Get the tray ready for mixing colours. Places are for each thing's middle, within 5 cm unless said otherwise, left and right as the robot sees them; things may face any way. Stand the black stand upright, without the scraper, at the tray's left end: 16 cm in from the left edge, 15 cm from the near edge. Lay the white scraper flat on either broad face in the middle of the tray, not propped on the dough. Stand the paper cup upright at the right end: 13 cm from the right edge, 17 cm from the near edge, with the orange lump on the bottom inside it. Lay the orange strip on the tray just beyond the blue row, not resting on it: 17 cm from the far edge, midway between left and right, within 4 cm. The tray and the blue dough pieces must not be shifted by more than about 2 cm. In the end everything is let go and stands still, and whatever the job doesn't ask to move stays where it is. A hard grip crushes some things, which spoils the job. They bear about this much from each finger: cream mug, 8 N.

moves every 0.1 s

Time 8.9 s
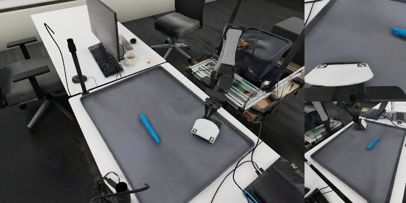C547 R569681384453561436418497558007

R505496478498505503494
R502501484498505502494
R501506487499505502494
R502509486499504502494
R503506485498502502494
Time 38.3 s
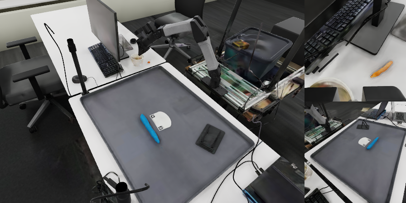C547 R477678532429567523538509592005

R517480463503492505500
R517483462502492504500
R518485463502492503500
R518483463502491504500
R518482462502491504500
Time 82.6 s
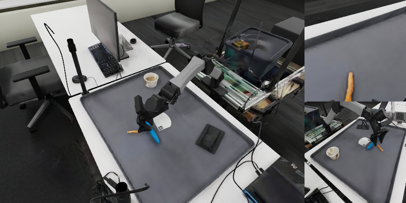C547 R482685380422562492486494599066

R522437520497501503513
R524447523
R526461526
R522463523
R515469517
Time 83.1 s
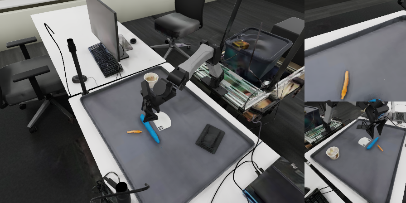C547 R489670385421560490485496599074

R511477513
R509484511
R508488511
R508487511
R507487511
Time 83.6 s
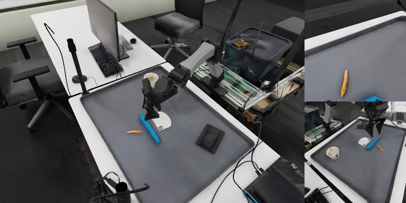C547 R490669386421561491485496599074

R506486509
R502486506
R500491504
R499498502
R499504501
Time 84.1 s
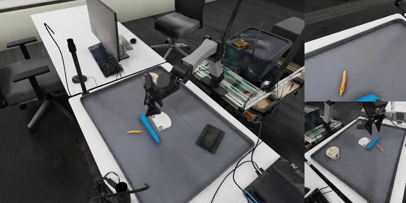C547 R491664387420560491487497599074

R499505501
R499505500
R499505500
R499505500
R499505500
R500505500
R500505499
R500504500
R499503499
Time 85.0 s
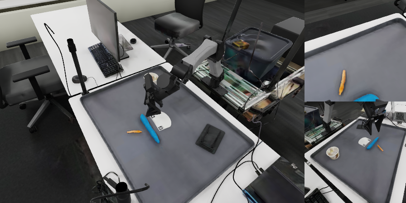C547 R491664388421560491487496599074

R499503499
R499502499
R499503499
R499502499
R499503499
R499502499
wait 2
R500497499
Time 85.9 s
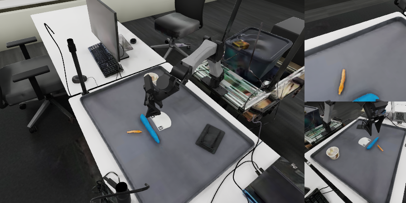C547 R491665388421561492487496599074

R500497499
R499497500
R499497500
R500497500
R500497499
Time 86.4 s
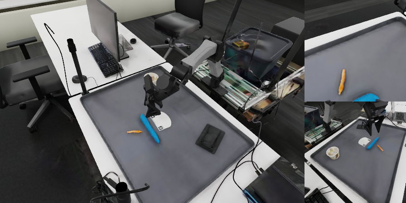C547 R491665388421561492487496599074

R500498499
R499497500
R499498500
R500498500
R500498499
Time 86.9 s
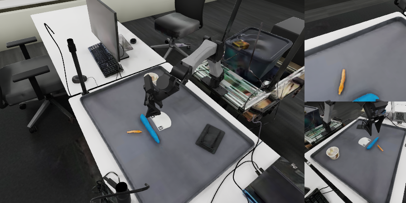C547 R491665388421561492487496599074

R500498499
done
